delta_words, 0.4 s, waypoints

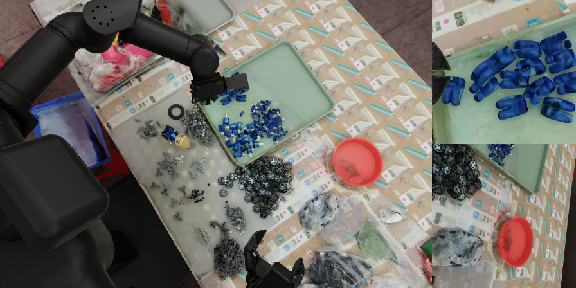R 186 894 -38, 50 60 63, 78 0 -62, 108. L -42 1050 460, -9 94 33, 21 34 -92, 8. Camera 1117, 0 97 25, 100 0 0

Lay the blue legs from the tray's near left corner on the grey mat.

L right 8 up 4 near 8 tipnear 18 cw 3 tipright 4 open 39
